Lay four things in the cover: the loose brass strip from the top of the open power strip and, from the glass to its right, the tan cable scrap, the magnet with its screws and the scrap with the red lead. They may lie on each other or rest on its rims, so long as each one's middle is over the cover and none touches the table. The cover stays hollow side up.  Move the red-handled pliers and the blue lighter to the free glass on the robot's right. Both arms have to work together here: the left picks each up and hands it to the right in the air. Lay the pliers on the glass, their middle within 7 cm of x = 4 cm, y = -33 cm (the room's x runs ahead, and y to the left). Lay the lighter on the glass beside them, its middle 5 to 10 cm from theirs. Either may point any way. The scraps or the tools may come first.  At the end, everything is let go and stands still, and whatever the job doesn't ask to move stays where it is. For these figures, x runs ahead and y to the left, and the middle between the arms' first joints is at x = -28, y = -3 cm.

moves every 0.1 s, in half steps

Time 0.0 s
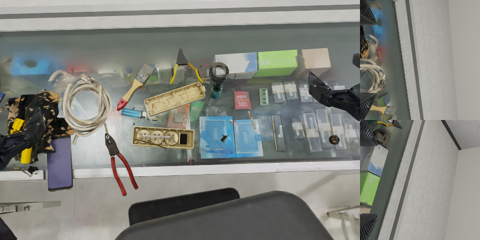C578 R581661319471557577593497538103e585652197 L413661296509556582599503487104e442655178

R491514493496500498460
R481528488492500497460
R465544481486500497460
R460554477482502495460
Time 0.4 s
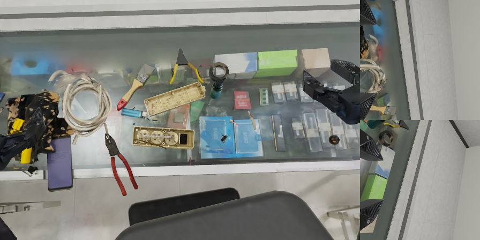C578 R579666317473562574593498536065e585652196 L413661296509556582599503487104e442655178

R463542481486500495462e518492495
R461542481486498495472e518494497
R464550475484500495485
R456552474484500497495
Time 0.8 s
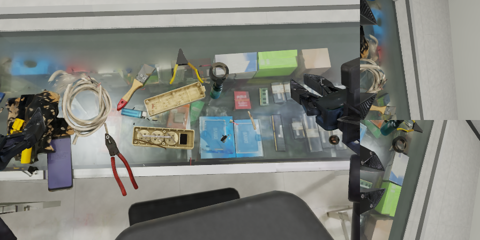C578 R571677312477571566594498535028e587652196 L413661296509556582599503487104e442655178

R456554476484500495500
R454556476482500495500
R456554478482500497500
R457554481482500497500
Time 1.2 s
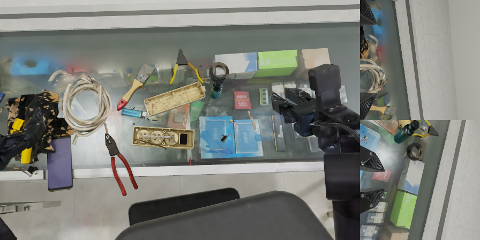C578 R563689307481580557594499534028e585653199 L413661296509556582599503487104e442655178

R459558481482500495500
R460556479482500497500
R458554479482500499500
R459550485482500499500
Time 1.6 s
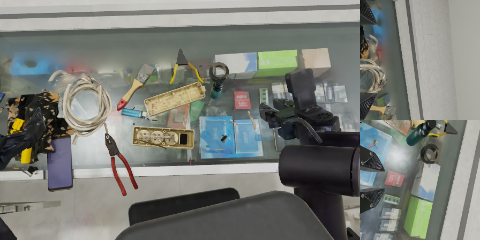C578 R558700303485587548595499532028e575656202 L413661296509556582599503487104e442655178

R465542489486500499500
R476534494490500499500
R484524495492500499500
R490520497494502498500
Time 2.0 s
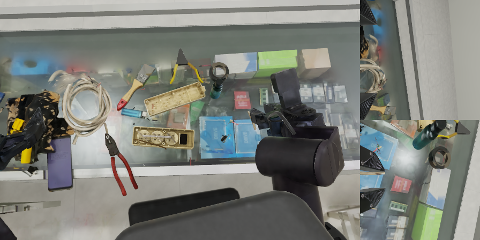C578 R555706302486590542595500532028e568657204 L413661296509556582599503487104e442655178

R490518497494500500500
R492516497496500500500
R496512500496500498500
R494512498
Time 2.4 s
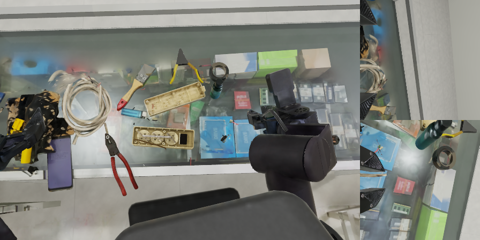C578 R554709301487591539595500532028e566657205 L413661296509556582599503487104e442655178

R494512500496502500500
R494512498
R498508500
hold
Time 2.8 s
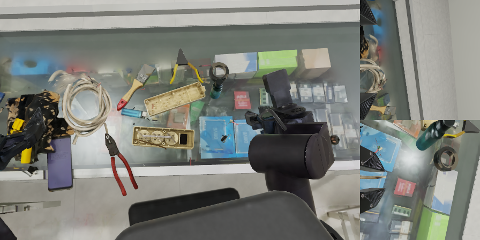C578 R553711301487592538595500532028e566657205 L413661296509556582599503487104e442655178

hold
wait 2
R500504496
R499508492500500500500
R499508490
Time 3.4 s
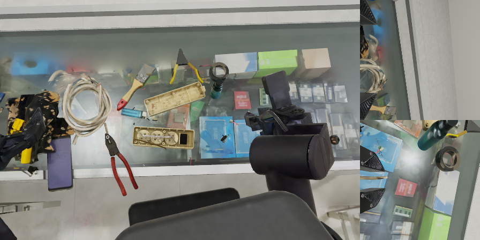C578 R553712300487592538595500531028e567657204 L413661296509556582599503487104e442655178

R501508490
R501508492
R501508492
R499508492
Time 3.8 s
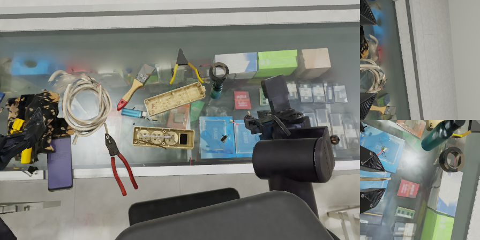C578 R553714299487592538595500532028e567657202 L413661296509556582599503487104e442655178

R499508492
R500508494
R500510496
R500512498
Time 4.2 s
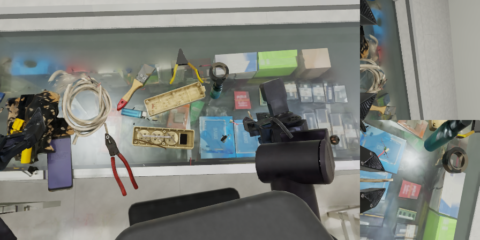C578 R552716298487592538595500532028e567656200 L413661296509556582599503487104e442655178

R502508498
R502508498
R500508500
R502508498
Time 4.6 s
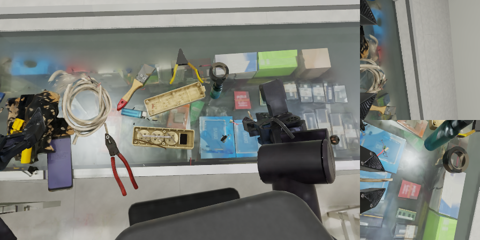C578 R552717298487591539595500532028e568656200 L413661296509556582599503487104e442655178

R502512496
R500500500500500500500
R500500500
hold
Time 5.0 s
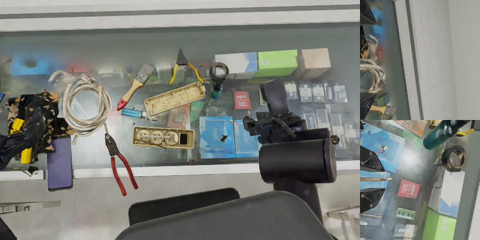C578 R553717299487591539595500531028e568656200 L413661296509556582599503487104e442655178

hold
hold
hold
R496500498500500500472
R494498498500500500472
